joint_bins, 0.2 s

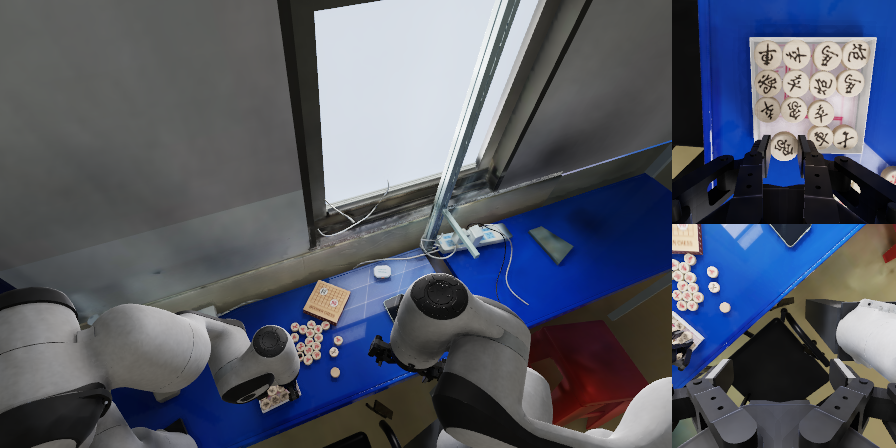R joints -5 -66 -5 -161 -4 95 39, 123 -192 343, 0 1 -100, -38 -93 -1, 85. L joints 11 1 -15 -165 1 166 142, 178 77 52, 0 0 -100, 92 38 0, 24. Camera -78 -62 1077, 62 0 -78, -3 -100 -2

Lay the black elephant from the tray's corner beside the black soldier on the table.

128 128 128 128 128 128 128 255 128 127 127 128 127 126 129 0
